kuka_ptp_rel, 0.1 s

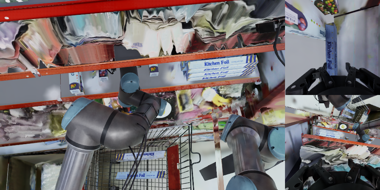R joints 42 -132 94 -76 -68 -34, 321 -391 543, 53 -2 -85, 14 99 7, 87. L joints 41 -33 88 -211 -63 79, 741 -85 78, 88 -32 -36, 34 -12 93, 67. Camera 58 162 1226, 32 -16 -94, -45 -89 0

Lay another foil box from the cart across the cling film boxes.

R: GRIP(87.4)
L: GRIP(68.2)
